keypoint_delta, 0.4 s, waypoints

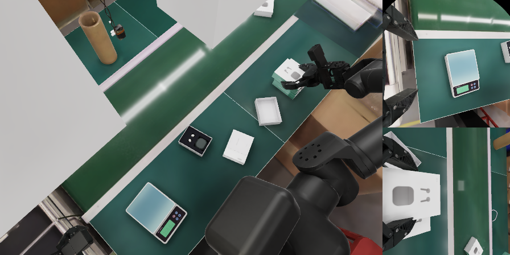R 426 934 586, -47 76 44, 70 1 72, 97. L -317 915 -78, 28 93 25, 65 0 -76, 108. Camera 1075, 0 94 34, 100 0 0

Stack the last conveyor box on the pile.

R505500500505501504498499498 L500500500503500497497500503
